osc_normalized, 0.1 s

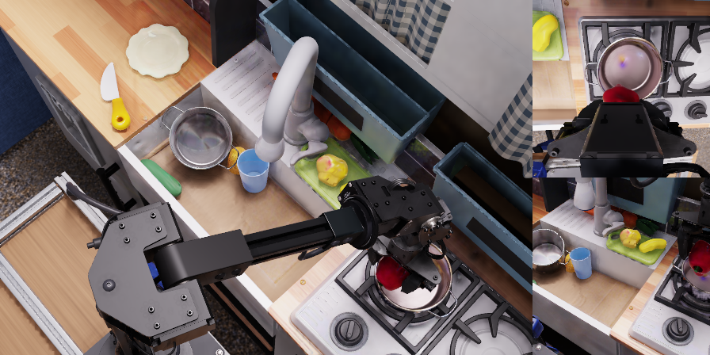R 279 -116 109, -3 -7 -100, 0 -100 7, 41. Camera 26 -168 844, 28 29 -92, 73 -69 0

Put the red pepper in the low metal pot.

[0.056, -0.028, -0.056, 0.024, 0.001, -0.005, -0.33]
